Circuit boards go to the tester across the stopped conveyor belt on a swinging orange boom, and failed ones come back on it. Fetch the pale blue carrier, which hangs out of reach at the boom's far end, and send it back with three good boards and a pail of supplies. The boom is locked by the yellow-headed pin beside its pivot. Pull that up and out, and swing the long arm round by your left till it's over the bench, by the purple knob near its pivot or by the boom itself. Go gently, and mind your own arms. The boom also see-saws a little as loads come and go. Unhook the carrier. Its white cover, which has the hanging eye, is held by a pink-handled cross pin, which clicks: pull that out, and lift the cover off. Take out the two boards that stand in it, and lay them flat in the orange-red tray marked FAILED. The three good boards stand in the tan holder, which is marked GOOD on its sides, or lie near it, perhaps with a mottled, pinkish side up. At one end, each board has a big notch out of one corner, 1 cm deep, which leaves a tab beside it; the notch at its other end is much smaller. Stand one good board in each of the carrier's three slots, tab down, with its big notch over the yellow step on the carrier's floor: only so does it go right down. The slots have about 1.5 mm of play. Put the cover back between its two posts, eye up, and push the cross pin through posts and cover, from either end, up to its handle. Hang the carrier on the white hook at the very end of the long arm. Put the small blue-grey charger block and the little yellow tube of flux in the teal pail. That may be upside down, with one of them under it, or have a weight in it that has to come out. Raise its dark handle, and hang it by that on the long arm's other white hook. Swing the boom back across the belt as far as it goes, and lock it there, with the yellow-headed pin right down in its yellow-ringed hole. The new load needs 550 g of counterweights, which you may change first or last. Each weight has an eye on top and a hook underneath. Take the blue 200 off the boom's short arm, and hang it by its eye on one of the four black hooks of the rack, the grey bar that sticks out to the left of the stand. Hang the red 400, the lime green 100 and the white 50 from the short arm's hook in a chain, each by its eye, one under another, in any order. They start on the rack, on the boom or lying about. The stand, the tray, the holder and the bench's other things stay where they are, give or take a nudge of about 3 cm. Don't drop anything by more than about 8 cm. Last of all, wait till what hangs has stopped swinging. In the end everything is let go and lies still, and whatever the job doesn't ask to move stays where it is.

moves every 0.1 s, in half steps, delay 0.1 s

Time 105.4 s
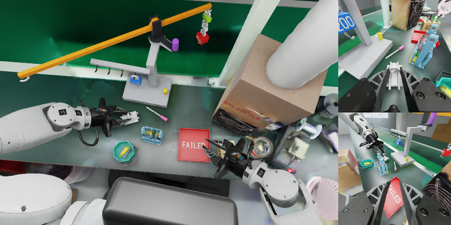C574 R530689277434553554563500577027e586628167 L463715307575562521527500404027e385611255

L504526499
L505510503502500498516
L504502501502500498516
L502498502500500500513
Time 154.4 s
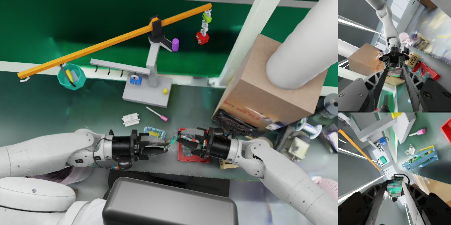C574 R507685282405509528493587450038e604630211 L501679272599511503492587452038e384616247

hold
R500500500500500500520
R500500500500500500520
R500500500500500500516
L498504500
L498504500
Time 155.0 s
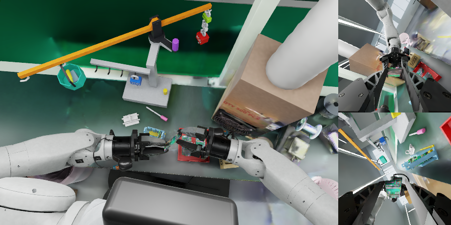C574 R507685282404509528493587450056e604630211 L501678272599510503493587452038e384616247

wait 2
R521498494
R543496489
R564500485518502487500
R574502483538502473500
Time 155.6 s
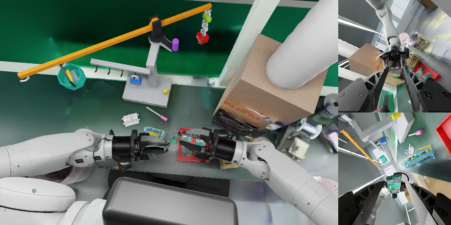C574 R512685280404509528495588453056e606627209 L501678272599510503492587452038e384615247

R555502489562502459500 L495498507497494507490
R530504495578500448500 L492496512494490515490
R517498493582492445500 L485492517485484529490
R519498493579490442500 L478488524478478540490
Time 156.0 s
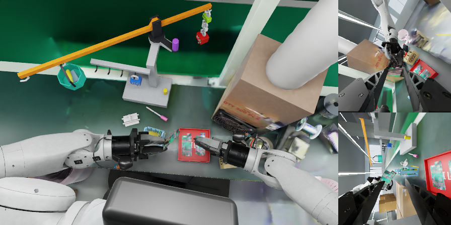C574 R522687278409523536522597492056e611618204 L500679273599516507490586450038e383613247

R520500497577486440500 L472482527465480545490
R517502493573482439500 L471480531455480546490
R517504495568480438500 L474476535451484545490
R515502493564478436500 L475474535444486540490
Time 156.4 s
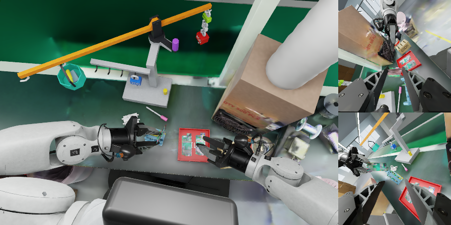C574 R527688278422541546562558553056e614607201 L494678280583555512474557422038e380597249

R513500494554480446500 L478474540440492531490
R509500492543480454500 L485472541439496521490
R507502495527486467500 L493502540457496511490
R504500497517492479500 L501530530472498503490
